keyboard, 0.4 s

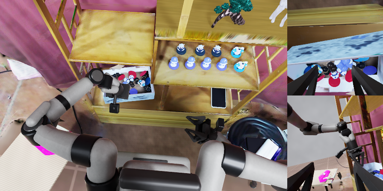R 197 888 265, -87 -41 27, 20 21 96, 58. L -96 1005 448, 15 98 14, -98 12 15, 49. Camera 1135, 1 91 41, 100 -1 0

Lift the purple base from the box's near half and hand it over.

R> a11 f15 w3 k9 e2 j5 x1 L> d12 f7 w28 k2 e4 x15
